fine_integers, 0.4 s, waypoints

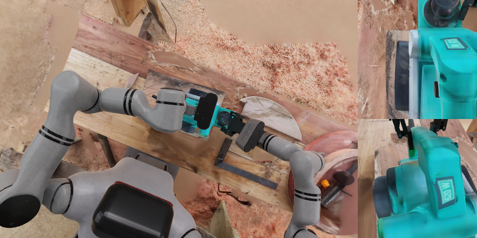R 325 -198 143, 5 57 -82, 99 -11 -2, 45. L 309 -21 186, 1 -9 -100, -99 -11 -1, 34. Camera 322 -4 920, -8 -4 -100, 39 -92 0
32453,-19824,14263,-19911,-17691,-6058,4544,30942,-2052,18553,22964,-20604,1065,3429

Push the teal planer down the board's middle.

34407,-3964,14736,-19945,-17689,-6227,0,32660,13936,19195,23051,-20534,1065,0
